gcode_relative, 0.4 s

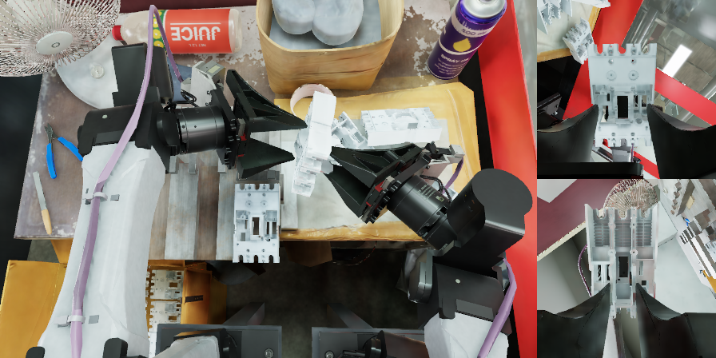R 285 -45 234, 70 68 -21, -48 24 -84, 27. L 315 15 236, 26 -87 -42, 46 -26 85, 57. Camera 144 8 706, 23 7 -97, 1 -100 -7

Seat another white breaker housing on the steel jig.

T1 G91 G1 X0.1 Y-0.2 Z-0.7 A0.0 B0.0 C0.0 S0.0
T2 G91 G1 X0.5 Y0.2 Z-0.4 A0.2 B0.0 C0.0 S13.3
